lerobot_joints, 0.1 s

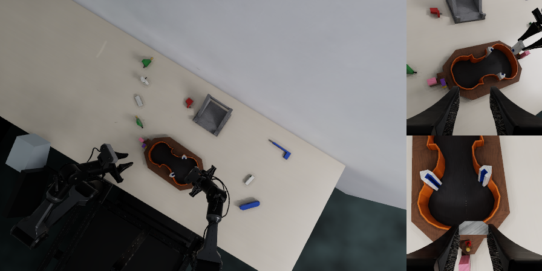R joints 19 100 -64 32 50 -81, 309 -96 109, 7 46 -89, 99 -16 -1, 33. L joints -6 55 -46 -31 55 26, 228 186 253, 51 -46 -73, -42 -87 25, 38. Camera 399 -84 1314, 7 5 -100, 50 -86 -1
{"right_j1.pos": 18.6, "right_j2.pos": 100.3, "right_j3.pos": -63.6, "right_j4.pos": 31.8, "right_j5.pos": 50.0, "right_j6.pos": -81.4, "right_grip.pos": 33, "left_j1.pos": -5.6, "left_j2.pos": 54.7, "left_j3.pos": -46.2, "left_j4.pos": -31.2, "left_j5.pos": 55.0, "left_j6.pos": 25.6, "left_grip.pos": 38}

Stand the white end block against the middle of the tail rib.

{"right_j1.pos": 19.5, "right_j2.pos": 99.5, "right_j3.pos": -61.3, "right_j4.pos": 34.5, "right_j5.pos": 49.4, "right_j6.pos": -85.7, "right_grip.pos": 0, "left_j1.pos": -5.6, "left_j2.pos": 54.7, "left_j3.pos": -46.2, "left_j4.pos": -31.2, "left_j5.pos": 55.0, "left_j6.pos": 25.6, "left_grip.pos": 38}
